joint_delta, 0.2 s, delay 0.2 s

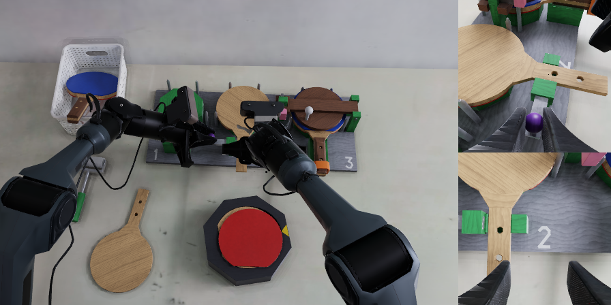R joints 30 119 -89 -15 47 38, 439 -100 105, 40 0 -92, 0 -100 0, 45. L joints -14 139 -101 -66 52 103, 485 16 84, 18 -79 -59, -97 -22 0, 16. Camera -2 -50 946, 46 2 -89, 4 -100 0

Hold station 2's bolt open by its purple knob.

R450440564520487446501 L482515472506496475493
